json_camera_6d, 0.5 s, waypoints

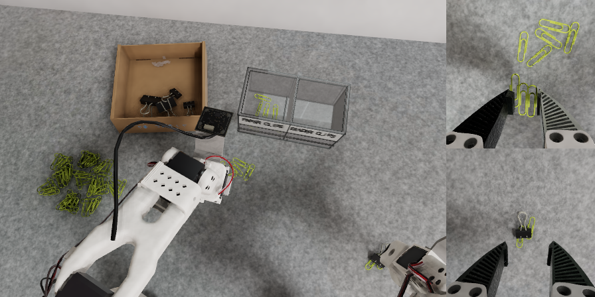R 229 150 389, 20 13 97, 76 60 -24, 36. L -13 56 455, 10 21 97, 96 23 -15, 21. Camera 497, -3 -31 -95
{"right": {"position": [0.229, 0.150, 0.389], "rotation": [0.619, -0.785, -0.022, 0.759, 0.605, -0.242], "gripper": 0.036}, "left": {"position": [-0.013, 0.056, 0.455], "rotation": [0.254, -0.951, 0.176, 0.962, 0.230, -0.150], "gripper": 0.021}}

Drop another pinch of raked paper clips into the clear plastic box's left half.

{"right": {"position": [0.229, 0.150, 0.389], "rotation": [0.619, -0.785, -0.021, 0.759, 0.605, -0.242], "gripper": 0.036}, "left": {"position": [0.008, 0.000, 0.421], "rotation": [0.252, -0.953, 0.166, 0.962, 0.228, -0.152], "gripper": 0.016}}
